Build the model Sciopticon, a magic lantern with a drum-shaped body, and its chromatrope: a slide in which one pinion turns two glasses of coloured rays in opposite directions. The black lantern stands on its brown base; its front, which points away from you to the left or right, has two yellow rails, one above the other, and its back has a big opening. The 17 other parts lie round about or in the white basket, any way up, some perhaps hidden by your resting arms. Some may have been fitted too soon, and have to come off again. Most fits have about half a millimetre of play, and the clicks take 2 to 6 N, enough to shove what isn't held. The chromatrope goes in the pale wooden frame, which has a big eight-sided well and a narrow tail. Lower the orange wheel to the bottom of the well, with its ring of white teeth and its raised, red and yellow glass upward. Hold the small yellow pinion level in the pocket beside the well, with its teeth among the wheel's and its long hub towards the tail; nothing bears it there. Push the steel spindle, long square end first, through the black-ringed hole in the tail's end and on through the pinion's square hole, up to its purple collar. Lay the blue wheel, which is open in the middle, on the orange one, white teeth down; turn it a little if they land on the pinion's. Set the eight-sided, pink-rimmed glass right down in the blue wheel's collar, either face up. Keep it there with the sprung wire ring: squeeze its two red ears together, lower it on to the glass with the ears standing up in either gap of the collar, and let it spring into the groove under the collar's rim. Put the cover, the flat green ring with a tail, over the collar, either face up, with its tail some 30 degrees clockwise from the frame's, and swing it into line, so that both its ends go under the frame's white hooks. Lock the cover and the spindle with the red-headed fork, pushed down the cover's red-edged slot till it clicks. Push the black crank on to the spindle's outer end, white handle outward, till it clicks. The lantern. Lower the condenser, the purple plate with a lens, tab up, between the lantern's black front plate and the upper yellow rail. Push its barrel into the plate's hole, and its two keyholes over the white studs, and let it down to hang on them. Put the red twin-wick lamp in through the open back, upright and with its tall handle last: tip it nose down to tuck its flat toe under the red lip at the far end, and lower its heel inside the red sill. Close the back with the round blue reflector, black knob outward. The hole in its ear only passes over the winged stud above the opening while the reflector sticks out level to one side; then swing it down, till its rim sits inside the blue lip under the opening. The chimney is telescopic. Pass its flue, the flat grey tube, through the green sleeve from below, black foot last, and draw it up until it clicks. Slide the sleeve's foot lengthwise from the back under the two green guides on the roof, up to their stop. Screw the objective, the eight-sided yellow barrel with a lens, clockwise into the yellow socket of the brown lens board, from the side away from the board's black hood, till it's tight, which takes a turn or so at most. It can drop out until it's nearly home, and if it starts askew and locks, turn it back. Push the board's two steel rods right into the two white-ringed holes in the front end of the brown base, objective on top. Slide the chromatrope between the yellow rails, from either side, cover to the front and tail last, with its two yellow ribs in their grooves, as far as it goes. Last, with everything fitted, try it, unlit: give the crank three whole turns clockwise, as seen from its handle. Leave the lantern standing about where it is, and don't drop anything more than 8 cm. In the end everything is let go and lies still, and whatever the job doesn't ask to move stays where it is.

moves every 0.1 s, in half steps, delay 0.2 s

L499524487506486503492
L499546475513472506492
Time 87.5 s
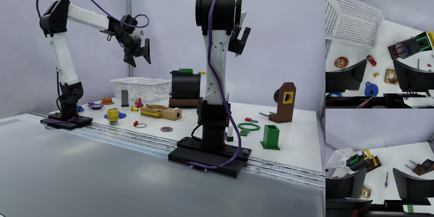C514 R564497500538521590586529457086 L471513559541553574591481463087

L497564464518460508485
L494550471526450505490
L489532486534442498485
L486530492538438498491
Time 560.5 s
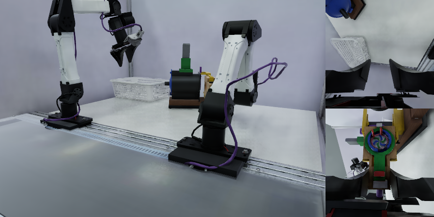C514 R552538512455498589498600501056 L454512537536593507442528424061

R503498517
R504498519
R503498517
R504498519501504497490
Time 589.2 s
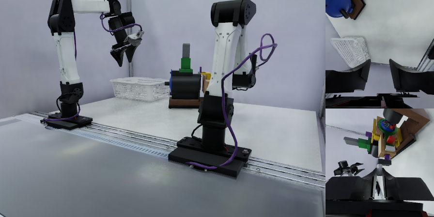C514 R554531508474509596528596499016 L454512538536593507442528424061

R533534497
R524540497498496504500
R512546497498494504500
R505546497499492503500
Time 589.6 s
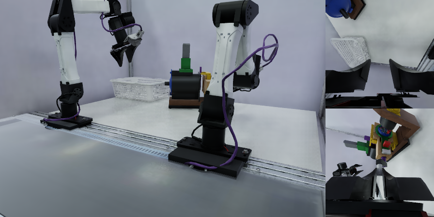C514 R559533508478510597529596497016 L454512538536593507442528424061

R495544499499490503500
R487544498501490502500
R480542498501490502500
R476542498501492502500
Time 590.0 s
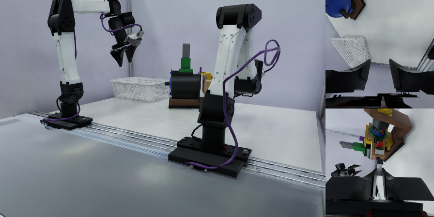C514 R560538507477511597528596496016 L454512538536593507442528424061

R468540498501494502500
R461542497499494503500
R452538498498494504500
R446530499499494505500
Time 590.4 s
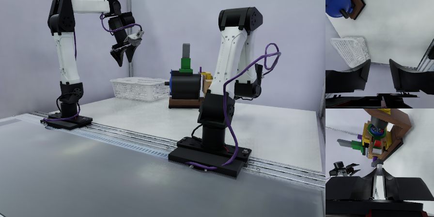C514 R560540508476509597529596498016 L454512538536593507442528424061

R444518500500494504500
R440510501502492503500
R443496501504492502500
R447482501506494503500
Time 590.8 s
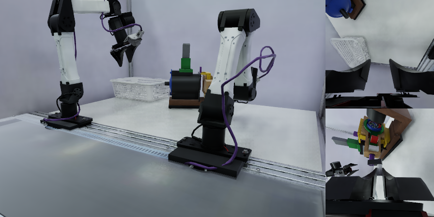C514 R555544508477511597529596496016 L454512538536593507442528424061

R459470501506496503500
R463460501506498503500
R469452502508496502500
R478444502508498502500
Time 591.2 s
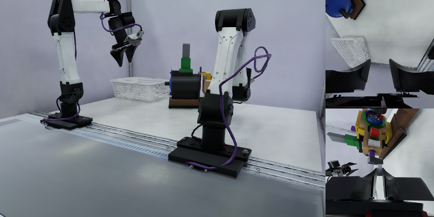C514 R550544508476511596529596496016 L454512538536593507442528424061

R491442501508500502500
R500440500508500502500
R512444500507502500500
R517450501
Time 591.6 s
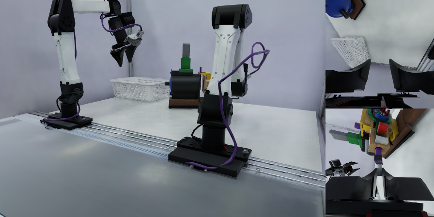C514 R547539508475511596529596497016 L454512538536593507442528424061

R526460501
R532466499502500503500
R531472501
R535476500
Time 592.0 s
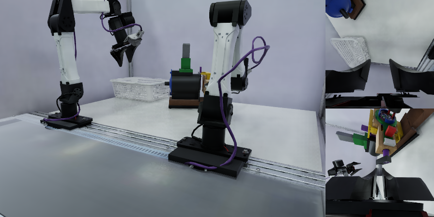C514 R547534508475510596530595497016 L454512538536593507442528424061

R535482500
R537486499
R535490500
R534496498
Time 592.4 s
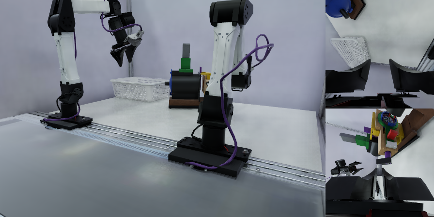C514 R549532508473510596529596498016 L454512538536593507442528424061

R534500498499502503500
R530504499
R521506499
R509508499
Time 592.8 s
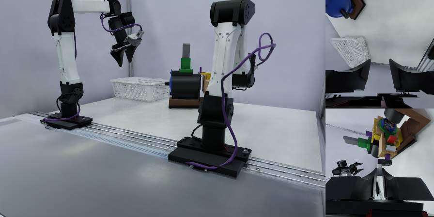C514 R554530508475509596529596499015 L454512538536593507442528424061

R502508499
R502508499
R502506499
R500506500
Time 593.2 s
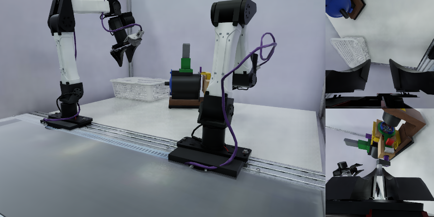C514 R555530508476509597529596498015 L454512538536593507442528424061

R497506499
R497504499
R496504500
R496504500
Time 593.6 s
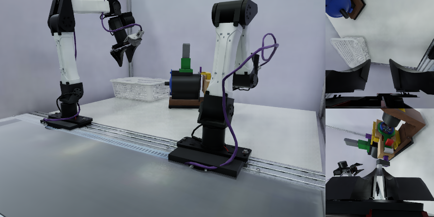C514 R556531508475509596529596499015 L454512538536593507442528424061

R496504500498498501535
R496504500498498501535
R494504497498498501526
R490506494
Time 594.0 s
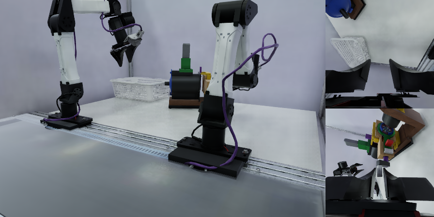C514 R556531508475509597529596499023 L454512538536593507442528424061

R489506493
R489506493
R490506492
R489506474
R490506455
R489500439
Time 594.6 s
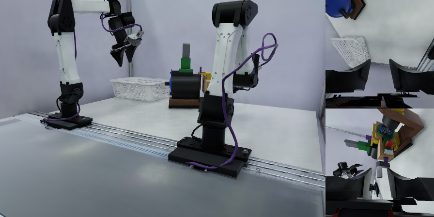C514 R557531509476509597529596498050 L454512538536593507442528424061

R496480435
R498464438507496496500
R494462443507494496500
R492470451503494498500
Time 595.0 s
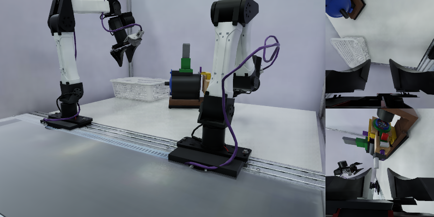C514 R556534502477511597526596495050 L454512538536593507442528424061

R492468444
R493464437
R493472449
R490486467498494501500
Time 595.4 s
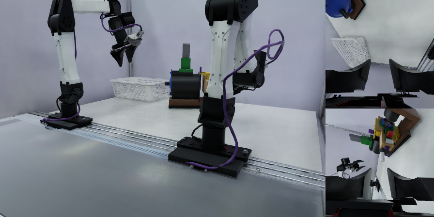C514 R557527494477508597528596499050 L454512538536593507442528424061

R485504483495494503500
R488512488494494506500
R491510489496496505500
R492506491
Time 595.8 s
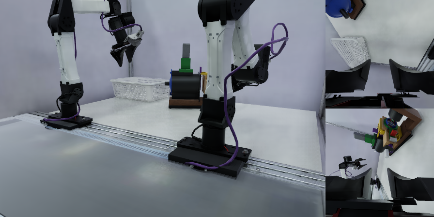C514 R557524489476508597530595500050 L454512538536593507442528424061

R494504494
R498500497
hold
hold
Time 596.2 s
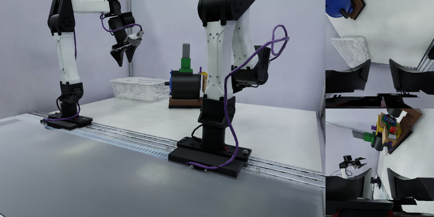C514 R556525488474509596528596498050 L454512538536593507442528424061

R500496500
hold
hold
hold
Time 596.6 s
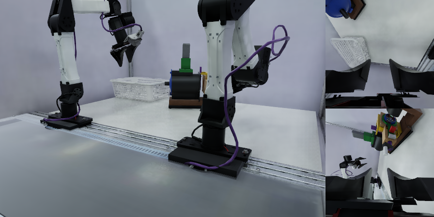C514 R556525488474509596528596498050 L454512538536593507442528424061

hold
hold
hold
hold
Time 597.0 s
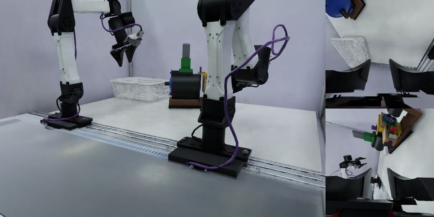C514 R556525488474509596528596499050 L454512538536593507442528424061

hold
hold
hold
hold
